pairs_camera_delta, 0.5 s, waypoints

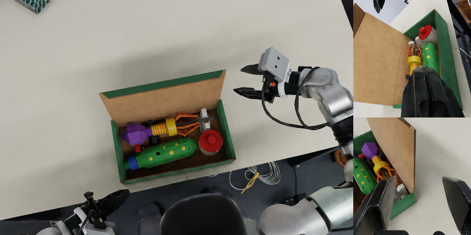R 145 -83 786, -82 -12 56, 36 -86 35, 49. L -108 160 740, 76 -46 46, 22 84 49, 0. Camera 933, 0 -27 -96

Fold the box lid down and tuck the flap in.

R: position x=-47 y=+1 z=+23 rotation rx=+0.8 ry=-0.4 rz=-0.3 grip=+1 | L: position x=+0 y=+0 z=+0 rotation rx=-0.1 ry=-0.1 rz=-0.2
